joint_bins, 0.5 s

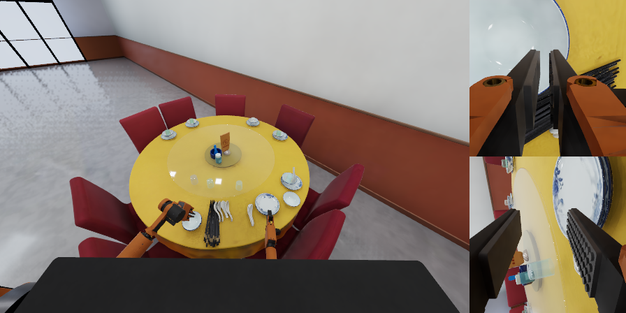R joints 87 -101 -103 -56 57 -30 34, 452 -195 129, 93 -16 -34, -33 6 -94, 35. L joints -89 -90 122 -99 6 79 -106, 463 252 98, 32 -10 -94, 91 -26 34, 7. Torso joints 132. Base. Camera 54 3 958, 73 0 -68, 1 -100 1

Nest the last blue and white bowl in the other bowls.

128 128 128 128 128 128 128 128 154 136 129 105 138 113 128 129 128 128 128 128
